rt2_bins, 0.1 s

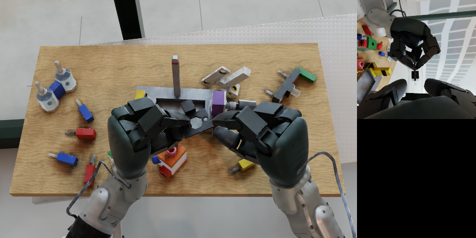R 248 -36 305, 40 91 -13, 11 10 99, 25, tips -26 62 123, -24 94 121, -53 37 50. L 263 8 296, 35 -93 10, 6 12 99, 2, tips 14 77 114, 18 87 113, 49 35 46. Camera 1 3 803, 46 3 -89, 1 -100 -3

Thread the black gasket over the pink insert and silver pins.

0 128 128 128 128 128 128 196 128 128 128 128 128 128 128 128 128 128 128 128 128 128 128 255 128 128 128 128 128 128 128 128 128
